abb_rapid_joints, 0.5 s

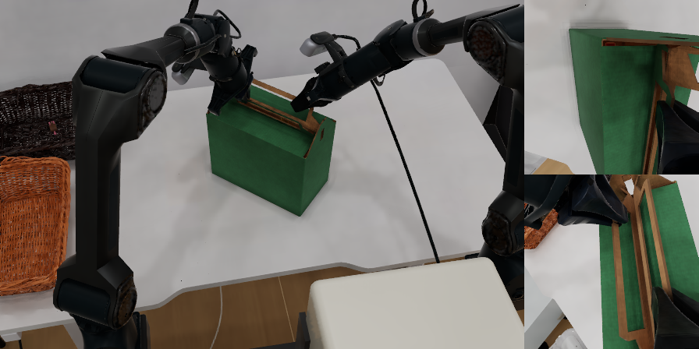R joints 16 108 -64 67 39 -75, 378 -66 232, 23 67 -70, 68 -63 -38, 3. L joints -30 117 -90 -4 43 -78, 422 40 225, 28 -26 -93, 68 -63 38, 2. Camera -399 157 989, 63 -12 -77, -19 -98 0
T_ROB_R: MoveAbsJ [15.8,108.2,-64.1,66.8,38.8,-75.1], vmax, fine, tool0;
T_ROB_R: g_MoveTo 2.6;
T_ROB_L: MoveAbsJ [-30.2,116.8,-90.1,-3.5,42.6,-78.2], vmax, fine, tool0;
T_ROB_L: g_MoveTo 2.4;

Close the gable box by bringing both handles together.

T_ROB_R: MoveAbsJ [15.9,109.0,-63.7,67.3,38.2,-75.9], vmax, fine, tool0;
T_ROB_R: g_MoveTo 0.0;
T_ROB_L: MoveAbsJ [-30.3,116.6,-89.9,-4.0,42.5,-78.1], vmax, fine, tool0;
T_ROB_L: g_MoveTo 0.0;
